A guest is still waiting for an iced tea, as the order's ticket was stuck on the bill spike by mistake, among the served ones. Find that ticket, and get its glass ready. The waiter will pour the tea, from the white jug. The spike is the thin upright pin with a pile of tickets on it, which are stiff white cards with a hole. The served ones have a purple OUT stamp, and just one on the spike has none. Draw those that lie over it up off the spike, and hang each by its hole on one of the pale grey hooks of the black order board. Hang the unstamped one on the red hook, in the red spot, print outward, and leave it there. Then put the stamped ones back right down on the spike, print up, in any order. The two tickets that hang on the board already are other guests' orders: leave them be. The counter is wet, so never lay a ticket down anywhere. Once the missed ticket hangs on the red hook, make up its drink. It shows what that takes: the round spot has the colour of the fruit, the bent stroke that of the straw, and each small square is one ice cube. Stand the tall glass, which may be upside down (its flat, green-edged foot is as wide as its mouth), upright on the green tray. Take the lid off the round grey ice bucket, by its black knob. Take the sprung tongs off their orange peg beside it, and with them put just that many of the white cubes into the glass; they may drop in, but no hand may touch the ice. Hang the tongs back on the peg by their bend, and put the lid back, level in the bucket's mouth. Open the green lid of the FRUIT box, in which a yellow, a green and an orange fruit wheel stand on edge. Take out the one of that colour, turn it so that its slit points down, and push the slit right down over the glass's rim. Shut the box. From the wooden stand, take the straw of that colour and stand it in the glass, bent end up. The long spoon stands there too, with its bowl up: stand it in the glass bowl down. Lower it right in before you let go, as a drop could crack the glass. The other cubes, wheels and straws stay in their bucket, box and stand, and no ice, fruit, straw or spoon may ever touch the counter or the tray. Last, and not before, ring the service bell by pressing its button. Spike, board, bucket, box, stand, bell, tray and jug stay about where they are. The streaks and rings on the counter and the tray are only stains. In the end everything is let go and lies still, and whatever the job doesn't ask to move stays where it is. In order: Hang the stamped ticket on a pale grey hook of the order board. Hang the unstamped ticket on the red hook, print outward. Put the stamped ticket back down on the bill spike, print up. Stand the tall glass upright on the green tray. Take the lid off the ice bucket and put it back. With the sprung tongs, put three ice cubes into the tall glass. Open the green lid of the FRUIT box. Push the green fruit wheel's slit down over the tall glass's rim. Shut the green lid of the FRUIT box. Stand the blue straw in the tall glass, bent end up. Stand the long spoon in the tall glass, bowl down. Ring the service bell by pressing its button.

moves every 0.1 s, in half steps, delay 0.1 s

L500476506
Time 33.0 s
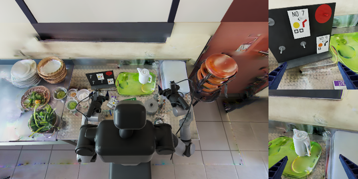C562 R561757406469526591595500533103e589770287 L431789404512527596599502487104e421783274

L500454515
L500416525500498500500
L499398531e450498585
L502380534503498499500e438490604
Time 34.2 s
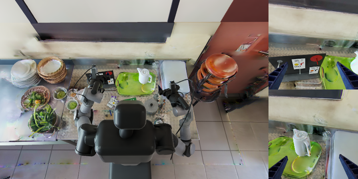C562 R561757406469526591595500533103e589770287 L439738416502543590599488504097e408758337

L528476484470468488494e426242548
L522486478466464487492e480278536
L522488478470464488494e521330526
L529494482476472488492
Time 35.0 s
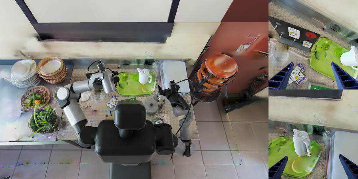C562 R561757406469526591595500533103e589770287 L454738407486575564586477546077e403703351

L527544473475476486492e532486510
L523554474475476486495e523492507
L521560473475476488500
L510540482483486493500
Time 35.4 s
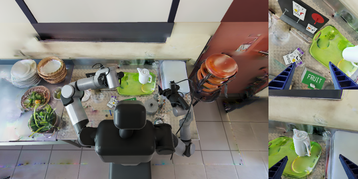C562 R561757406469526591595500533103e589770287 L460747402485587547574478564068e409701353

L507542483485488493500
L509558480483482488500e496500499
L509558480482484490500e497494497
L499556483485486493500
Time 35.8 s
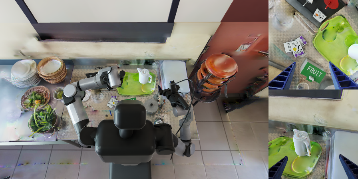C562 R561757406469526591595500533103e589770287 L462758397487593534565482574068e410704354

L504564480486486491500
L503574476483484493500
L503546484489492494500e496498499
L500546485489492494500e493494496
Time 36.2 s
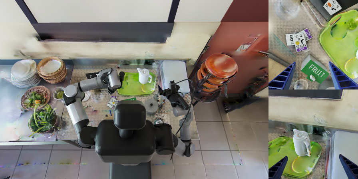C562 R561757406469526591595500533103e589770287 L463770394490597524556486581068e409708354

L499556485487488494500
L499574477483486493500
L499550485489490494500
L499550485491490495500
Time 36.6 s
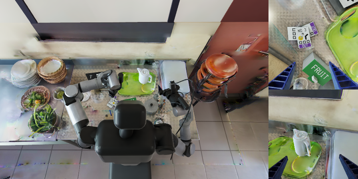C562 R561757406469526591595500533103e589770287 L463781391493599515549491586068e408710354

L504562482488488492500
L501576477483488493500
L500548485489492494500
L500546487492492498500
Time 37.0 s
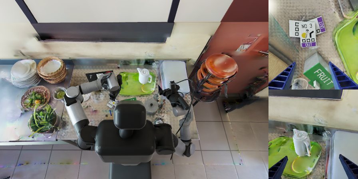C562 R561757406469526591595500533103e589770287 L464792387497600507543495590068e406716354

L501552490493492496500
L497556489492494498500
L498544493494496498500
L500532494
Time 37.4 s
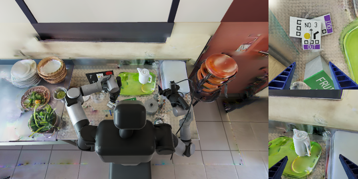C562 R561757406469526591595500533103e589770287 L464801386499600502538498592068e406721353

L499526496
L499524497
L499522497498498499500
L499518497
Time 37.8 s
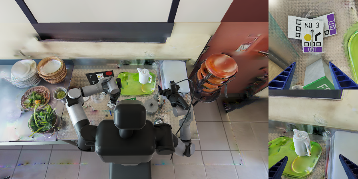C562 R561757406469526591595500533103e589770287 L464806385500600501537499593068e406724353

L501516498
L501518498
L499518497
L499512497
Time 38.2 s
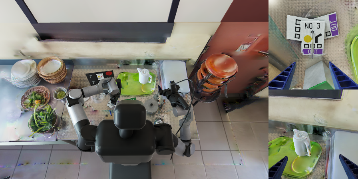C562 R561757406469526591595500533103e589770287 L464809385500600501537499593068e406726353

L500506500
hold
hold
hold
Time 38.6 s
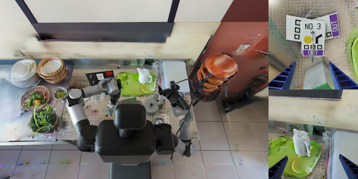C562 R561757406469526591595500533103e589770287 L464810385500600501537499593068e407726353

hold
L500516500
L499530502
L498524499
L498518499
L499518502
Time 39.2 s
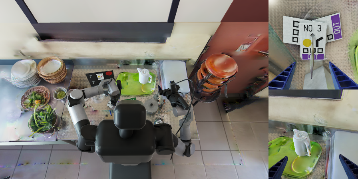C562 R561757406469526591595500533103e589770287 L464815385500600501537499593068e407728353

L498520499
L500516500
L500510500
L500510500
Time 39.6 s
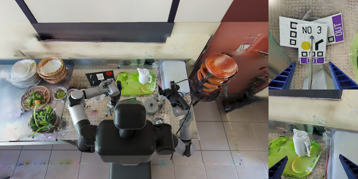C562 R561757406469526591595500533103e589770287 L464818385500600501537500593068e408730353

L500512500
L500516500
L498512499
L498506499
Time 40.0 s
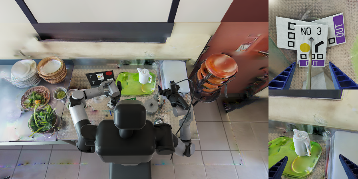C562 R561757406469526591595500533103e589770287 L464820385500600501537499593068e408731353

hold
hold
hold
L500500500500500500478
L500500500500500500478
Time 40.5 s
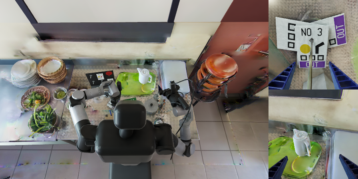C562 R561757406469526591595500533103e589770287 L464821385500600500537500593064e408732353

L500500500500500500488
L500500500500500500494
L500500500500500500494
L500500500500500500494
L500500500500500500504
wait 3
L500482500500502500500
L500464500500506500500
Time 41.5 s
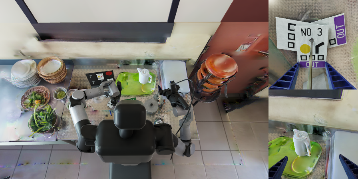C562 R561757406469526591595500533103e589770287 L464820385500600500537500593053e408731353

L501448498501518498500
L499444491501528498500
L495440488500534500500
L494436487500536500500
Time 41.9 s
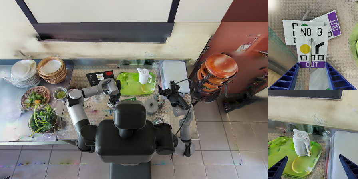C562 R561757406469526591595500533103e589770287 L463811384500600500551500586053e406726353

L492434491503538499500
L490434491503538499500
L490432491500538500500
L490430491500538500500e489476494
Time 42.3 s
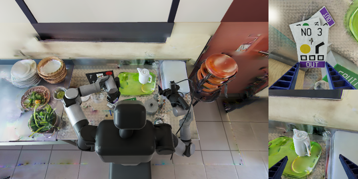C562 R561757406469526591595500533103e589770287 L461798381500600500573500569053e403720352

L490448499511530504500e486478491
L491466501523522507500
L483484507530516512500
L477496514534512513500
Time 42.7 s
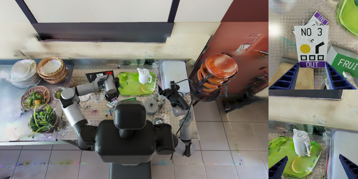C562 R561757406469526591595500533103e589770287 L458789381496599511585497553053e400715350

L464504520533512515500
L457504524533512515500
L447506529534510513500
L442508532532510512500
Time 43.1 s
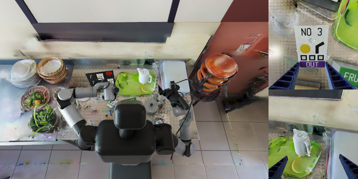C562 R561757406469526591595500533103e589770287 L450789388489592536589493545053e396713348

L459506518518506508500
L460506519515504507500
L449504534522506509500
L442508530520506509500
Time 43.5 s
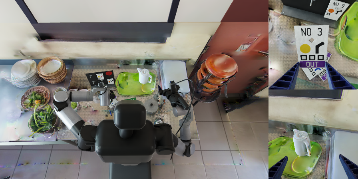C562 R561757406469526591595500533103e589770287 L441790394485584553592492539053e390714343

L445510527518506508500
L441510534522506509500e467518466
L440512531522506511500e467520464
L440518529522506509500
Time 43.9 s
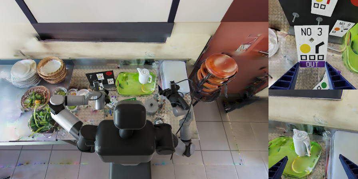C562 R561757406469526591595500533103e589770287 L429791402483573567594492533053e383716336

L441520534524506510500
L448522523518504508500
L451528522522504509500
L447534527530506512500
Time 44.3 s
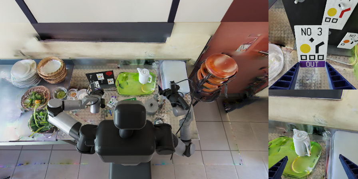C562 R561757406469526591595500533103e589770287 L419794409482558579596493527053e379720331

L463534511516504509500
L470540509516504509500
L472540521530508512500
L472544504516504509500e500552485
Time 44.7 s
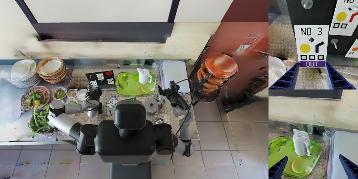C562 R561757406469526591595500533103e589770287 L412799414483541590598495521053e378728328

L481542500513502506500e504550487
L492532512521504507500
L489544503517504507500
L487530502511502506500
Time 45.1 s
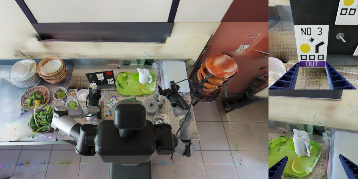C562 R561757406469526591595500533103e589770287 L410807415485528595599498517053e380739326

L489518509505500504500
L493510517
L496506518
L497502516
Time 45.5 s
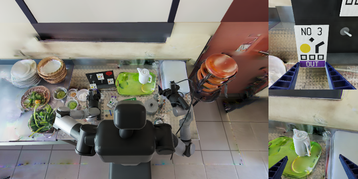C562 R561757406469526591595500533103e589770287 L408811417485524596599499516053e382743327

L497504516502500501500
L497506516
L498508514
L498506508
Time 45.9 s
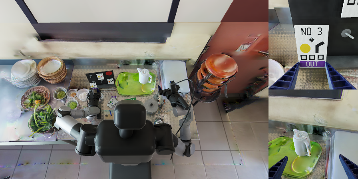C562 R561757406469526591595500533103e589770287 L408812420485523596599500516053e383744328

L497504503
hold
hold
hold
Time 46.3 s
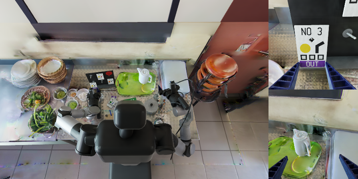C562 R561757406469526591595500533103e589770287 L407812421485523596599500516053e383744328

hold
L499504502
L500506506501498498500
L500508506
L500500500
L500500500
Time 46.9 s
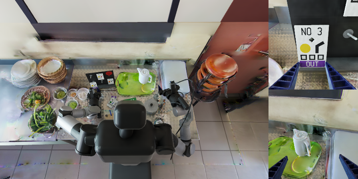C562 R561757406469526591595500533103e589770287 L408813422484523596599499517053e384745329

hold
hold
hold
hold
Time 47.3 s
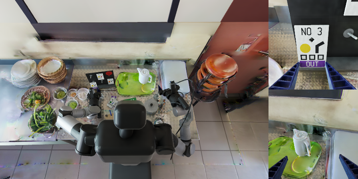C562 R561757406469526591595500533103e589770287 L408813422484523596599499517053e384745329

L499500504
L498500506
L498502506
L498502508499500502500
L499502508
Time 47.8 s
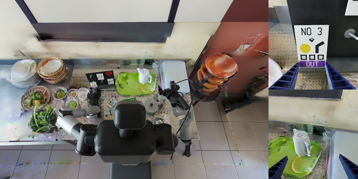C562 R561757406469526591595500533103e589770287 L407814423484523596599499517053e384745329

L499500508
L499500508
L497500510
L498500508
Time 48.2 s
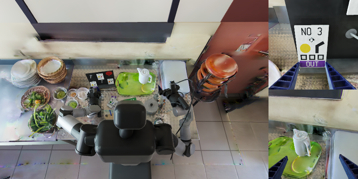C562 R561757406469526591595500533103e589770287 L407814424484523596599500517053e385746330

hold
hold
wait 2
L500500506
L498500512498498499500
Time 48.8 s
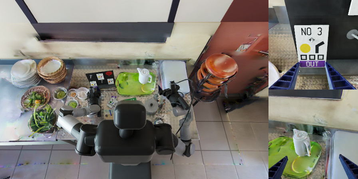C562 R561757406469526591595500533103e589770287 L407814425484523596599500517053e385746330

L498502514
L499500510
L499500504500500500514
L499500502500500500514
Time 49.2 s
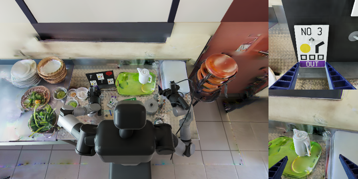C562 R561757406469526591595500533103e589770287 L406814427483524596598500517055e386746331

L500500500500500500510
hold
hold
hold
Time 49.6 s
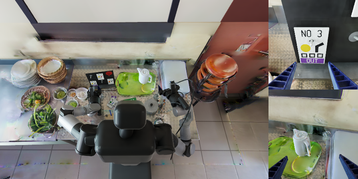C562 R561757406469526591595500533103e589770287 L406814428483524596598500517066e386746331

hold
hold
hold
hold
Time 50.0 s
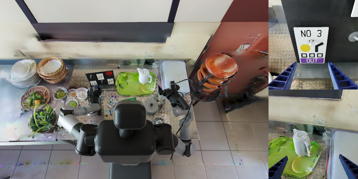C562 R561757406469526591595500533103e589770287 L407814428483524596598500517066e386746331

hold
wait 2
L503494478
L508488454
L519488439489506501500
